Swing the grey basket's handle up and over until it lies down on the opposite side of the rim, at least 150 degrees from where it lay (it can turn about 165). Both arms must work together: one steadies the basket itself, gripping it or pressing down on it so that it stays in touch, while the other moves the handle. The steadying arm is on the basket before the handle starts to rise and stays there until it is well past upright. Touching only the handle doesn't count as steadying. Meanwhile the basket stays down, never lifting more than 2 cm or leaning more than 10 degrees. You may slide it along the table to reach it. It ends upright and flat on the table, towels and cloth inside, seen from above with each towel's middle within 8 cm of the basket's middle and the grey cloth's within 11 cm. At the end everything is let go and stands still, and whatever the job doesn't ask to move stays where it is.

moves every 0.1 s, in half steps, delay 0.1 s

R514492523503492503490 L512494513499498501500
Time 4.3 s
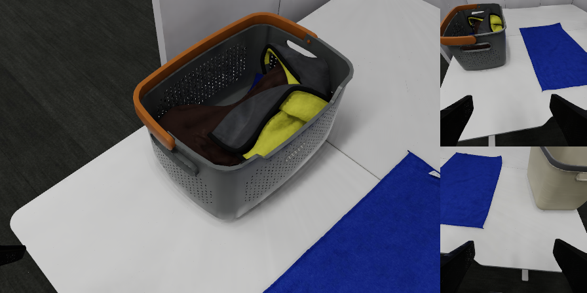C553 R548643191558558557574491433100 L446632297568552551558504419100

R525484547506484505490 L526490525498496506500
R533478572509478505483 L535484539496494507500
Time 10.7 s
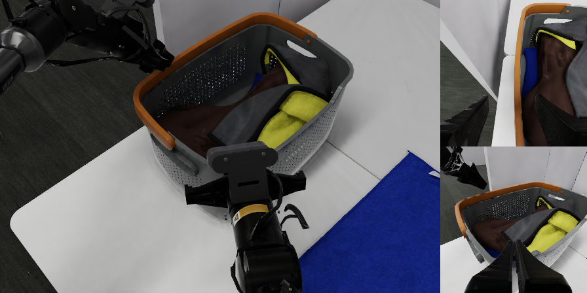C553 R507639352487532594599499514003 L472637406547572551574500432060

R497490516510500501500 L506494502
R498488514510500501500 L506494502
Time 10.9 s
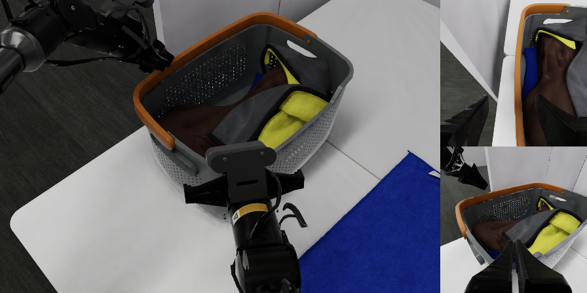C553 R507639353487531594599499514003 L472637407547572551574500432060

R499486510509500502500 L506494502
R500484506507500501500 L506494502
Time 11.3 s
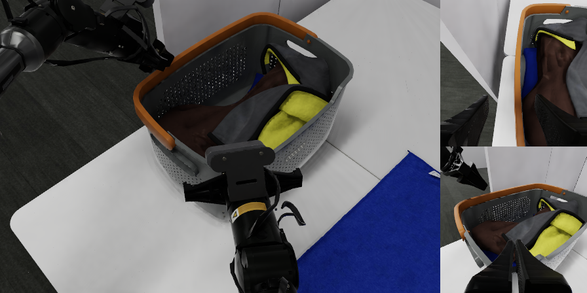C553 R507640354487530595599499514003 L472637407547572551574500432060

R500482503506500500500 L506494502
R500484503506500500500 L504496501
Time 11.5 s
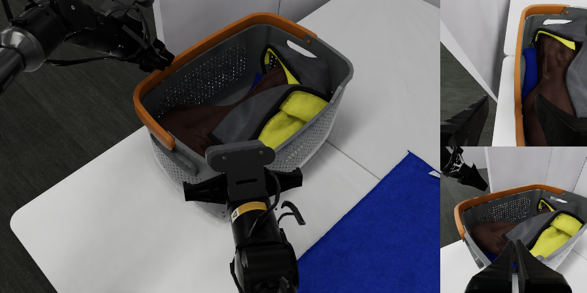C553 R507640354487529595599499514003 L472637407548571551574500432060

R500484503
R500486503
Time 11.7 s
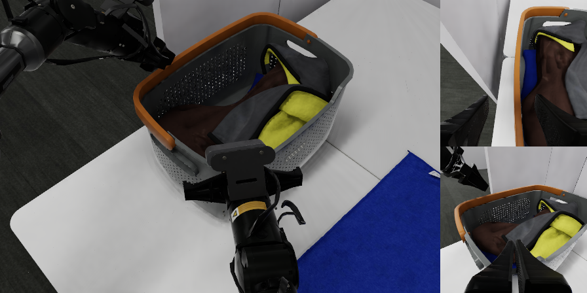C553 R507639354487529595599499514003 L472637407548571551574499432060

R501486501
R500488500
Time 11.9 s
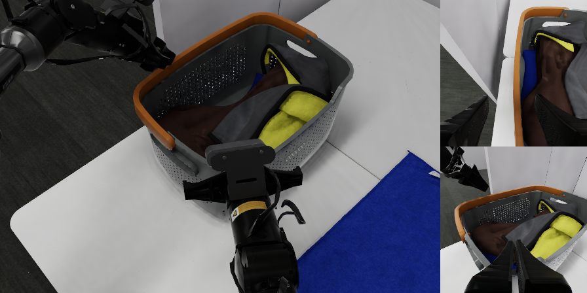C553 R507639354487529595599499514003 L472637407548571551574499432060

R500490500
R501488501
R501488501
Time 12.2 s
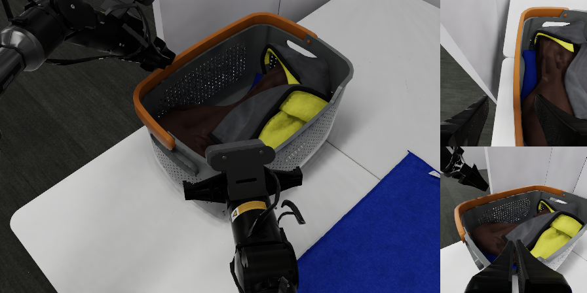C553 R507639354487529595599499514003 L473637407548571551573499432060

R500488500
R500486500
R501488501
R501486501
R501486501
R500486500
R501486501
R500486500
R500486500
R501486501
R501486501
R500486500
R509496502501502499500 L516522512495498506494
R517506505496504499500 L532546521489498512494
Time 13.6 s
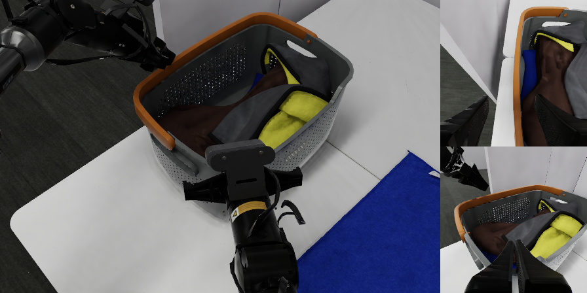C553 R507640354487529595599499514003 L473637408548571551574499432057

R517506505 L527544518488498511488
R512518505494502498500 L526544510489500509488
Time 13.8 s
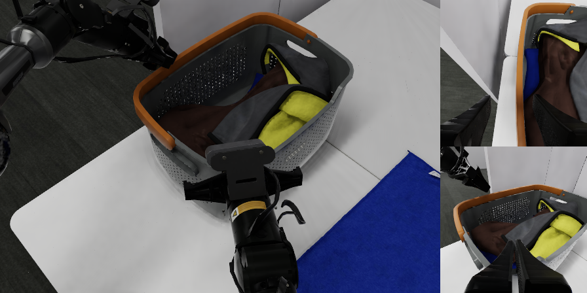C553 R507640355487530594599499514003 L475642410545575549574499433050

R509526505494502498500 L519536509492500509488
R509540505490502496500 L513526509496500507488
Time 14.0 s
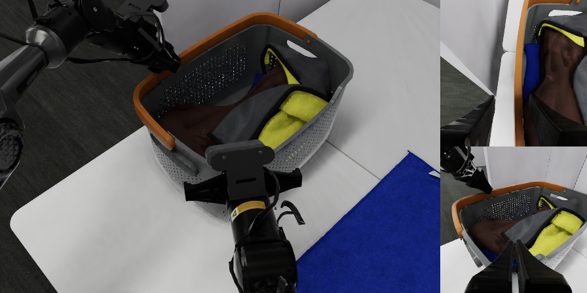C553 R507643355487532594599499514003 L476645411544577547574498433041

R510548504487502497500 L512518505498500506488
R509536502489500498500 L510510501500500503493
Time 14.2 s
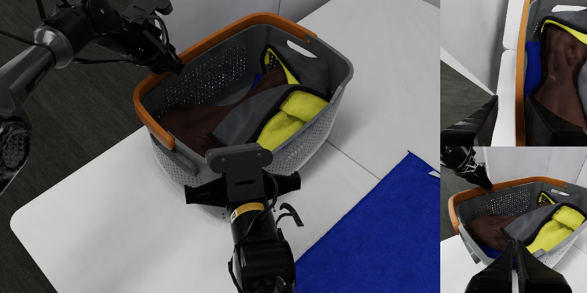C553 R507645355488534593599499513003 L476647411542578546574499433031

R510544501487500499500 L508502500501500501492
R510554501486500498500 L506498500501502501494
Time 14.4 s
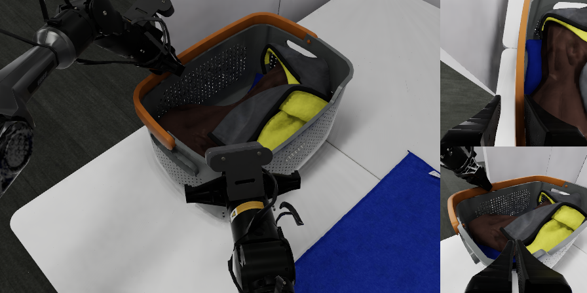C553 R507645355488534593599499514003 L477648411542578546574499433027

R508560500484502497500 L506498500
R508566500484502497500 L504498501
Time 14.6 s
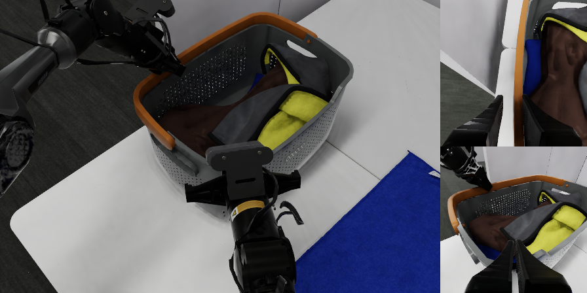C553 R507645356487534593599499514003 L477648411542578545574499433024

R510572498481502497500 L504498501
R508576497481500497500 L504498501
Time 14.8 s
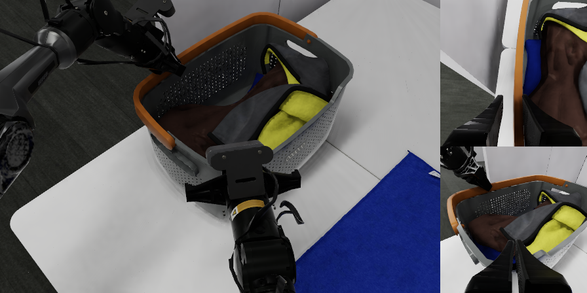C553 R507645356488534593599499513003 L477648411542578545574499433024

R508582497479500497500 L503498500
R508586497479500497500 L503498500
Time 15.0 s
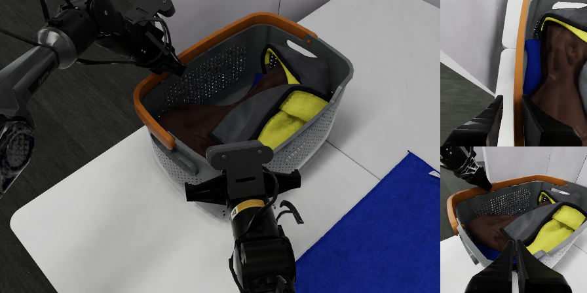C553 R507645356488534593599499513003 L477648411542578545574499433024

R508588497477500496500 L503498500
R508586497477500496500 L503498500501500501494
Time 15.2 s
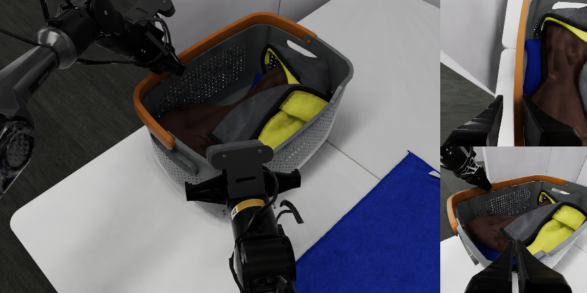C553 R507645356488534593599499513003 L477648411542578545574499433024

R510586495477500496500 L503498500501500501494
R510584495480500496500 L503498500501500501488
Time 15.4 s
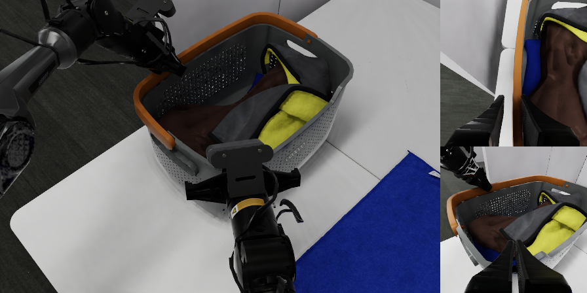C553 R507645356488534593599499513003 L477648411543578545574499433019

R508586494480500496500 L499498501501500501490
R508586494480500496500 L497498503501498501492
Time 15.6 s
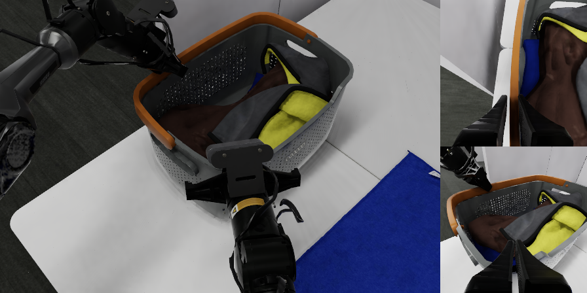C553 R507645356488534593599499513003 L478648410543579545573498432010

R508588494477500496500 L496498504501498501494
R508588494477500496500 L496498504501498501495
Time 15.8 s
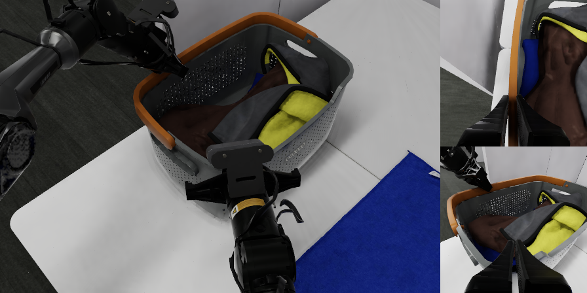C553 R507645356487534593599500513003 L478648410543579545573499432010

R508586494477500496500 L493496505501498501495
R508584494478500494500 L493496505501498501504
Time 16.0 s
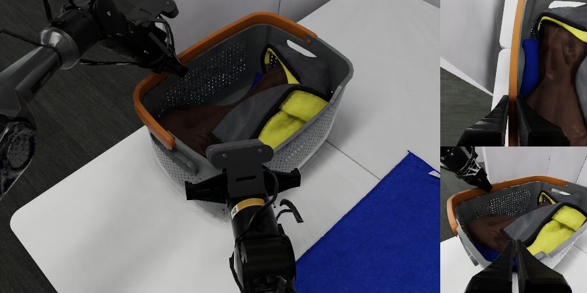C553 R507645356487534593599500513003 L478648410543579545573499432010

R508584494478500494500 L495498506
R508584494480500496500 L496498504
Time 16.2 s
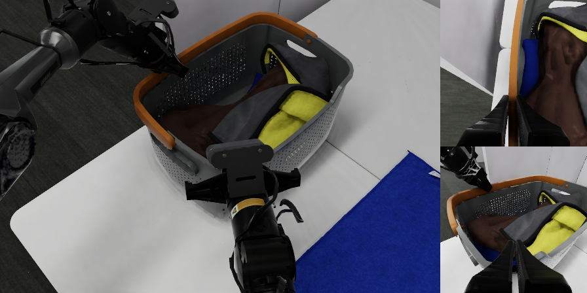C553 R507645356487534593599500513003 L478648410543579545573499432010

R508584494480500496500 L496496504
R508586494477500496500 L495498506
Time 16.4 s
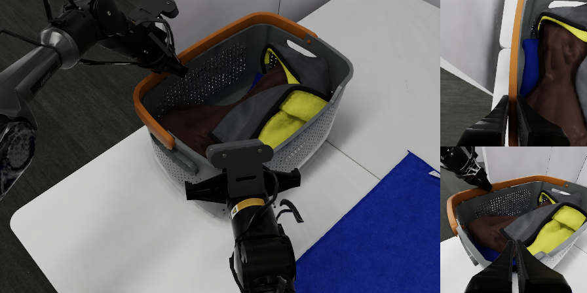C553 R507645356487534593599500513003 L478648410543579545573499432010

R508588494477500496500 L493496505
R508586494477500496500 L493496505
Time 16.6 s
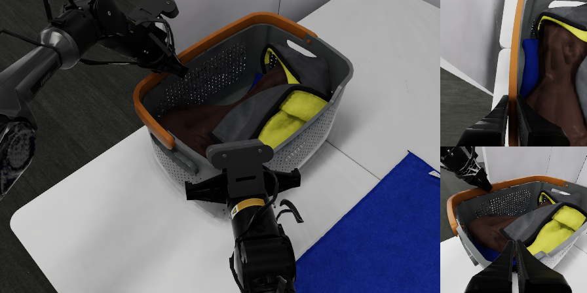C553 R507645356487534593599500513003 L478648411543579545573499432010

R508584494478500494500 L496498504
R508584494478500494500 L496498504
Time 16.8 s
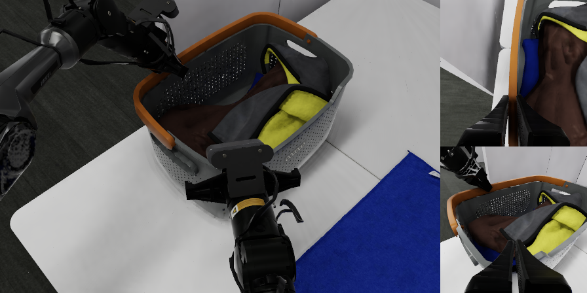C553 R507645356487534593599500513003 L478648411543579545573499432010

R508584494480500496500 L495496503
R508584494479500497500 L493496505
R508586494477500496500 L493498505
R508588494477500496500 L496498504
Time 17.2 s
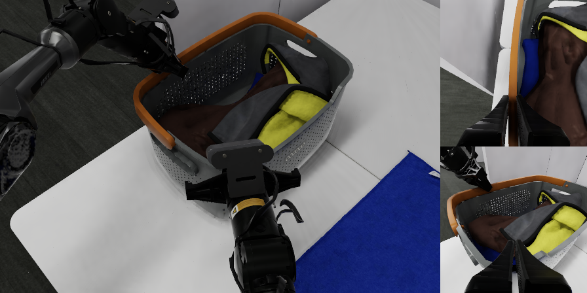C553 R507645356487534593599500513003 L478648411543579545573499432010

R508584494478500494500 L496498504
R508584494480500496500 L496496504
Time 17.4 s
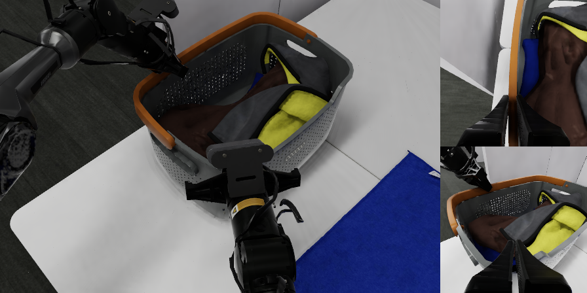C553 R507645356487534593599500514003 L478648411543579545573499432010

R508586494478500494500 L495498503
R508586494477500496500 L495496503
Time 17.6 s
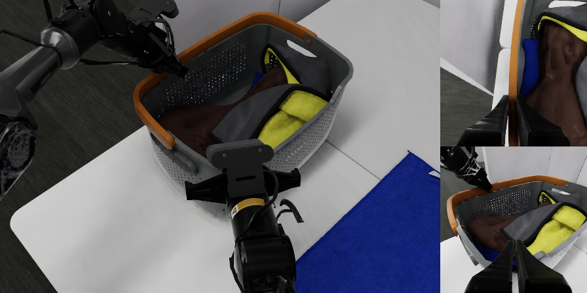C553 R507645356487534593599500513003 L478648411543579545573499432010

R508588494477500496500 L495496506
R508584494480500496500 L496496504
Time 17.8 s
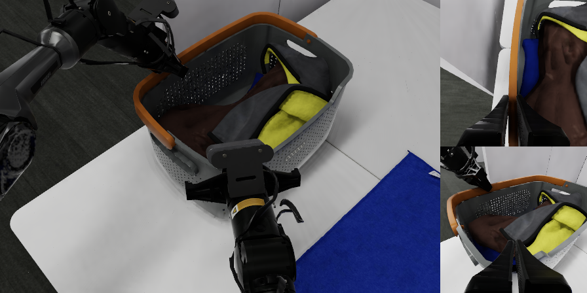C553 R507645356487534593599500514003 L478648411543579545573499432010

R508584494480500496500 L496496504
R509588492477500496500 L495498503
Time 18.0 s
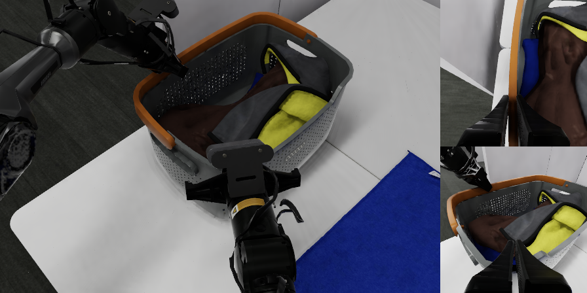C553 R507645356487534593599500513003 L478648411543579544573499432010

R508588494477500496500 L493496505
R508588494477500496500 L493496505
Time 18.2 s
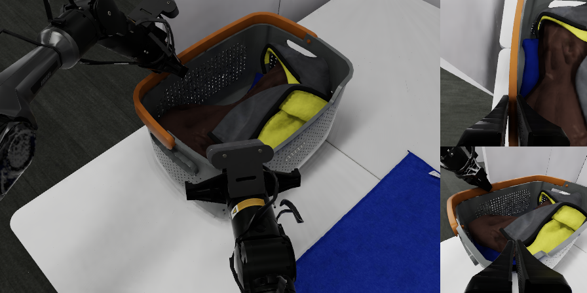C553 R507645356487534593599500513003 L478648411543579544573499432010

R508586494478500494500 L496498504
R508584494480500496500 L496496504
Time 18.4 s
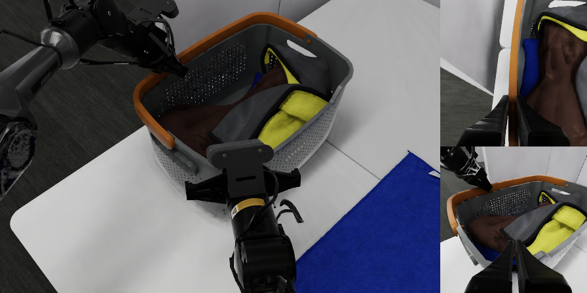C553 R507645356487534593599500513003 L478648411543579544573499432010

R508584494480500496500 L496496504
R508588494477500496500 L495498503
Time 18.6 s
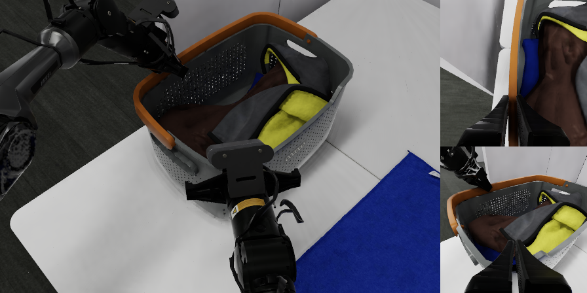C553 R507645356487534593599500513003 L478648411543579544573499432010

R508588494477500496500 L495496503
R508586494477500496500 L493496505
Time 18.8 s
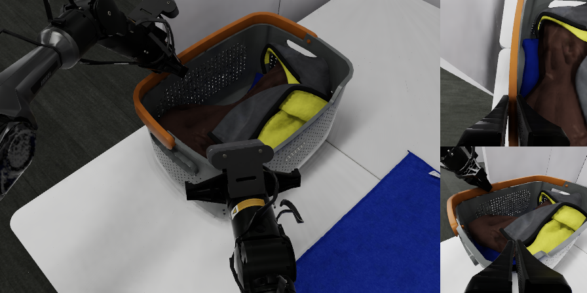C553 R507645356487534593599500513003 L478648411543579544573499432010

R508584494478500494500 L496498504
R508584494478500494500 L496498504
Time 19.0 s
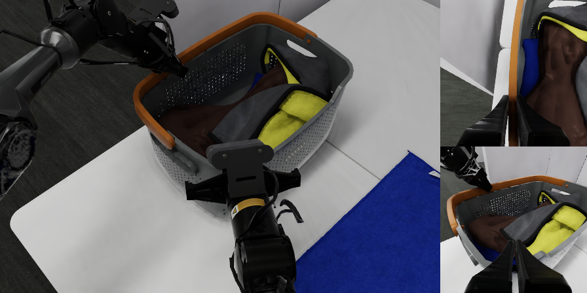C553 R507645356487534593599500513003 L478648411543579544573499432010

R508584494480500496500 L497488503509498505500
R508584494480500496500 L497478503513498512500
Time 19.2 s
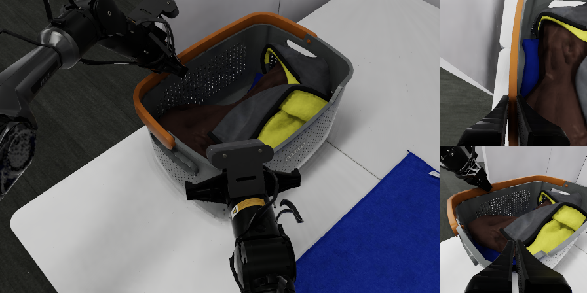C553 R507645356487534593599500513003 L478648411542579545573499432010

R508586494477500496500 L500460500524498521500
R508588494477500496500 L504444498533498529500
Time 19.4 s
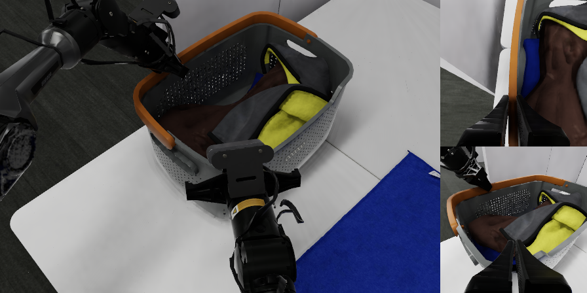C553 R507645356487534593599500513003 L478646410539579548573505432010

R508586494477500496500 L508434494539498535500
R508584494478500494500 L511432491542498537500
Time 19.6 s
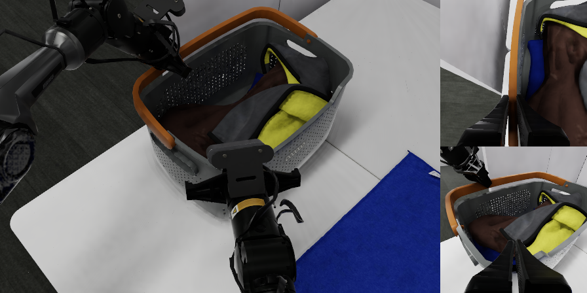C553 R507645356487534593599500513003 L479642410531577555572518433010

R508584494478500494500 L515434486542498537500
R508584494480500496500 L519436485543500536500
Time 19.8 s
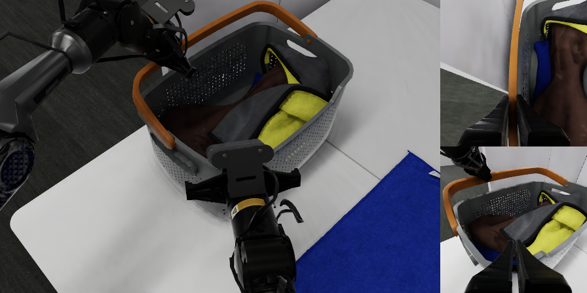C553 R507645356487534593599500513003 L480637409523574563569533436010

R508584494480500496500 L522440482543500536500
R508586494477500496500 L526442480542502537500
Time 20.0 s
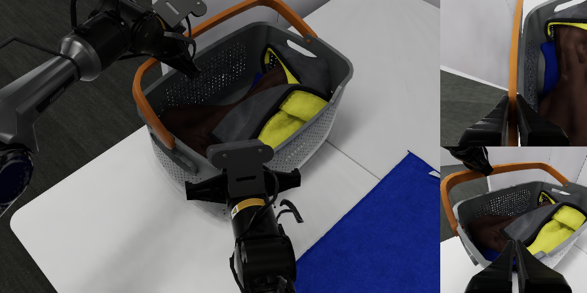C553 R507645356487534593599500513003 L481632407515569571565547440010

R508588494477500496500 L530446476542502537500
R508586494477500496500 L532448473542502537500
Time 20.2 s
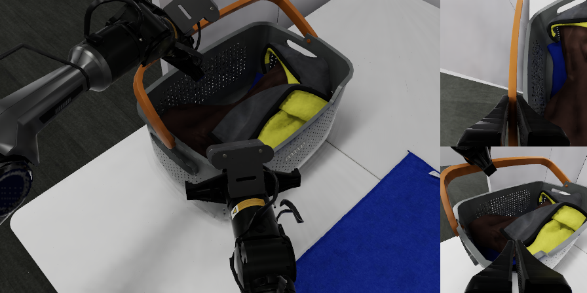C553 R507645356487534593599500513003 L483628406509562578559560446010

R508584494478500494500 L532454470539502535500
R508584494478500494500 L532460470537502533500
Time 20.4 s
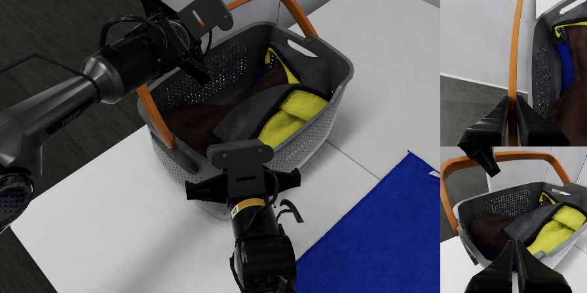C553 R507645356487534593599500513003 L486624403503554584552571453010

R508584494478500494500 L524472479527502524500
R508584494477500496500 L518482486519504517500
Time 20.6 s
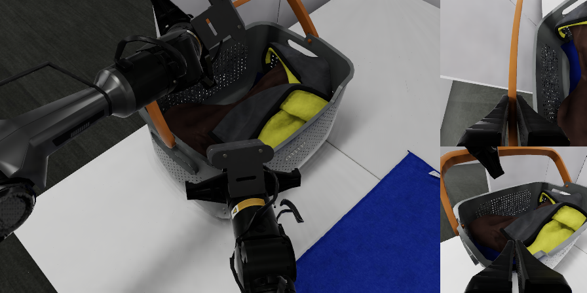C553 R507645356487534593599500513003 L487622402500548588548577457010

R508584494477500496500 L503498500501504501540
R508584494477500496500 L492510512491502489540
